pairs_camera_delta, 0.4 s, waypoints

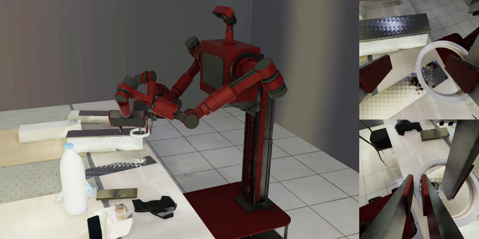R -146 53 1943, -3 94 -34, -100 -2 4, 11. L -232 49 1945, 3 50 87, 100 2 -4, 86. Base. Head 0 45. Camera 875, 0 -94 -34

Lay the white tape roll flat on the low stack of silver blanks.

R: position x=+0 y=+0 z=+0 grip=-11 | L: position x=+0 y=-1 z=-2 grip=+6 | base forward=+0 left=+0 turn_left=+0.0
